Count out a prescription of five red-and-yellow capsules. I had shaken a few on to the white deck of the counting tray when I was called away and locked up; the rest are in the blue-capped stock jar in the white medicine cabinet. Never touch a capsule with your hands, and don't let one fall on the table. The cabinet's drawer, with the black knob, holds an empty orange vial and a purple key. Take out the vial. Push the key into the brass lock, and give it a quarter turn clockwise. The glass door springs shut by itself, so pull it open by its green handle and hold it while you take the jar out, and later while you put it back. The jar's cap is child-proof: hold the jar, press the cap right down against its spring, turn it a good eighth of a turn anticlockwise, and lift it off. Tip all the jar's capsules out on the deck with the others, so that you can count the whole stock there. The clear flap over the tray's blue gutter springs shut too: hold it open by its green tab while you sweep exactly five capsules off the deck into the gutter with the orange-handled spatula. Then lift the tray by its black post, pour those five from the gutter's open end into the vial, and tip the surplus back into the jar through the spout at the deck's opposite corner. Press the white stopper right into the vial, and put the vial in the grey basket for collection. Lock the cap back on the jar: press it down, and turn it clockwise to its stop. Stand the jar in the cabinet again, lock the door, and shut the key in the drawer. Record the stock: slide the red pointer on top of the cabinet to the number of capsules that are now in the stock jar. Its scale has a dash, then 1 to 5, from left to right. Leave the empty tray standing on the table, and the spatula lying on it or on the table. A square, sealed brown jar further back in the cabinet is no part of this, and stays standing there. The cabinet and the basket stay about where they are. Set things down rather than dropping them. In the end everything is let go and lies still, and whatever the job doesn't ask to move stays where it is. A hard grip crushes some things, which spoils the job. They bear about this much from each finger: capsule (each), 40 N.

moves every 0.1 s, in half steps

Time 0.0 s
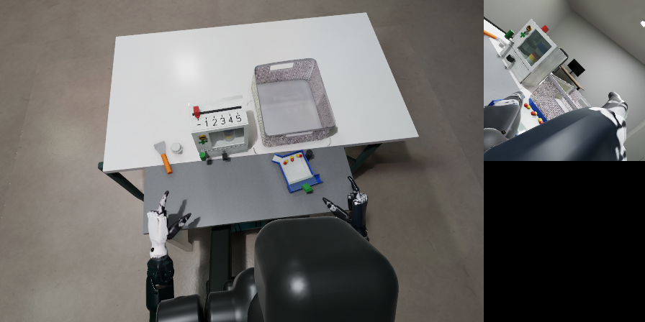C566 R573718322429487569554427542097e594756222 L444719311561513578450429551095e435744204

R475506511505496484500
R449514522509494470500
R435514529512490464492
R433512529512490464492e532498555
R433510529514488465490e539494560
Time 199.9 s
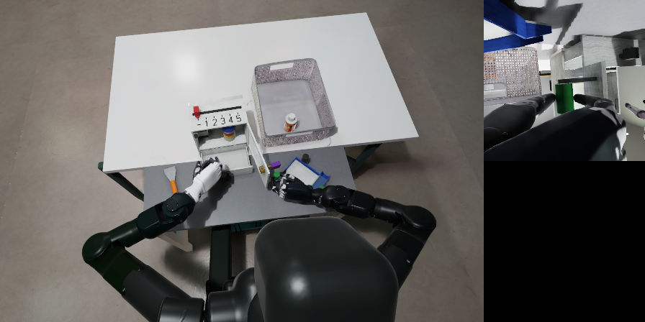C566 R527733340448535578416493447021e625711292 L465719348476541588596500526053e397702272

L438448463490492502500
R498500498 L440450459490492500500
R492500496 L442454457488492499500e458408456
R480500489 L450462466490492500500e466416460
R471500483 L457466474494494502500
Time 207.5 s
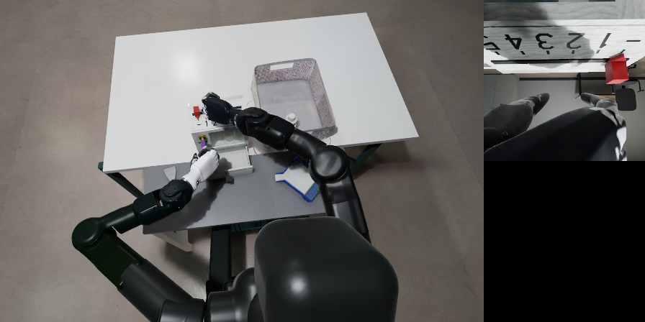C566 R473693392485557581401499483038e552667322 L463716356472548583595502531052e397689281

R493492512506504496500 L497498522
R492490510 L497500518
R492496508502502498500 L499500518
R494498508 L501502514
R494498502 L501502512
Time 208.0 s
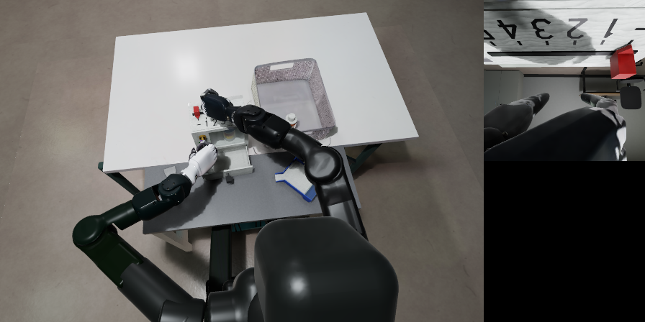C566 R473691395488555583401500485038e549665321 L462715360472547584595501532052e398688282

R494500498 L501504512
Re494488496 L502504508498500500460
Re494488496 L504504502498500500460
R498494500 L504504500498502500474e502492504
R496494498 L502504500498502500489e500492504
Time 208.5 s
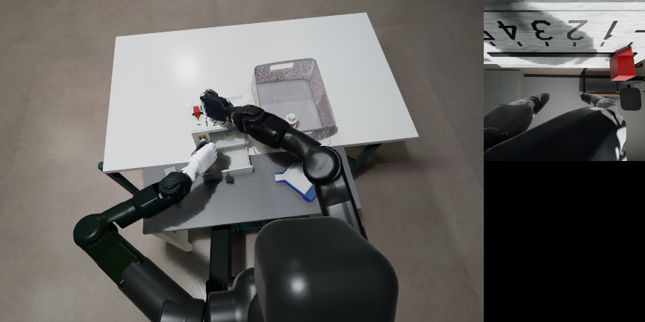C566 R473692395488555583401501485038e548664321 L462715362472547584595501531015e398687283

L502504500498500500489
L502504498498500500489
hold
hold
hold
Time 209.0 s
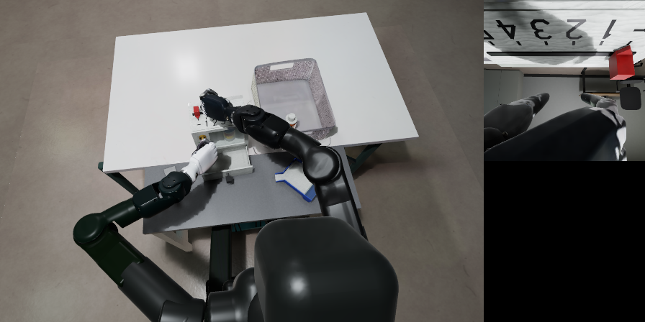C566 R473691395488555583401501485038e548664321 L462715362473547584595501531015e398687283

hold
L500500500496498498490
L502498502494496496490
L500498502499498480490
L500498504504500466490
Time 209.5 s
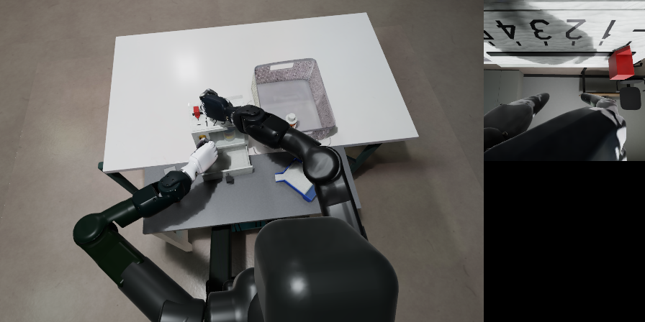C566 R472691395488555583401501485038e548664321 L463715362476551583595493531015e398688282

L496504500506498460490
L496504498506498460490
L494506500506498458490
L494506502506498458490
L496506500506496458490
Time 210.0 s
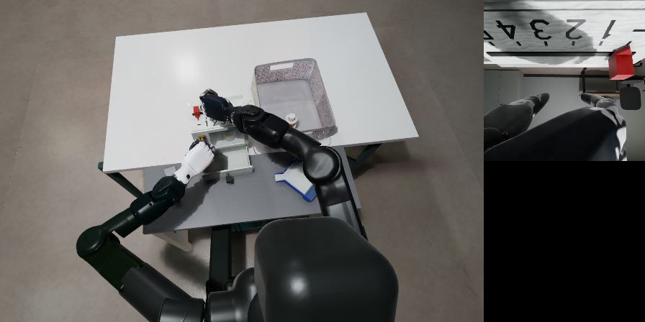C566 R472691395488555583401501485038e548664321 L463715362495551586587460530015e397699275

L496506500504498458490e516582465
L496506500504498458490e524590463
L496506500506498456490
L498508498506498456490
L500506498506498458490
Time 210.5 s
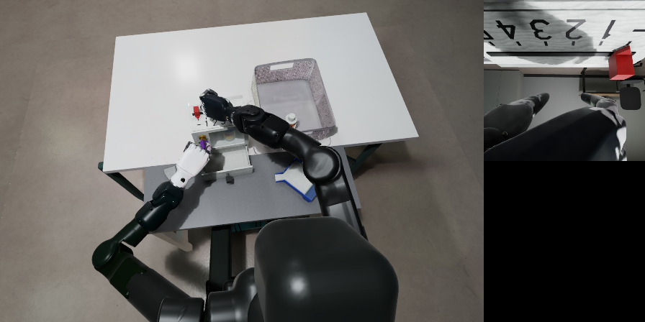C566 R472691395488555583401501485038e548664321 L463714362512546588567431526014e402715269

L500506500504498458490e547582470
L500506500504498458490e557588469
L500506500506498454490
L500506498506498456490
L500506500504498458490
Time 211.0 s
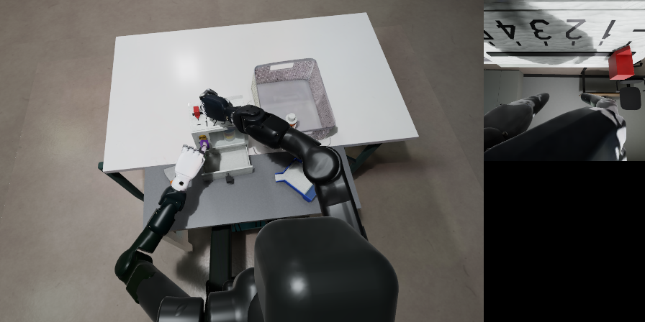C566 R472691395488555583401501485038e548664321 L462714362526534590539411523014e413730264

L500504500506498458490e563558483
L502504500506500458490e571558485
L502504500506500456490
L502504500506500456490
L504504500506500458490
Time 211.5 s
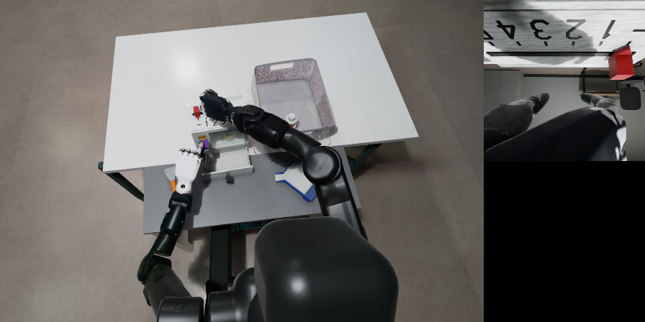C566 R472691395488555583401501485038e548664321 L462714362535518592506402517014e426740261

L504502500506500458490
L504502500506500458490
L506502500503500474490e546520498
L504502500501500488490e526512497
hold
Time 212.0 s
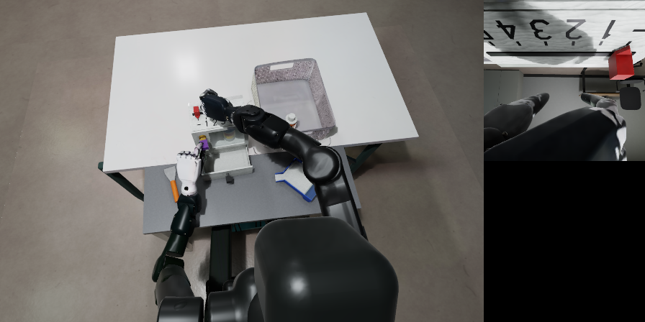C566 R472691395488555583401501485038e548664321 L462715362537507593485402513014e434745261

hold
hold
L502500494498500506490
L504500490497500514490
L503500478497500514490
L505500470500502510490
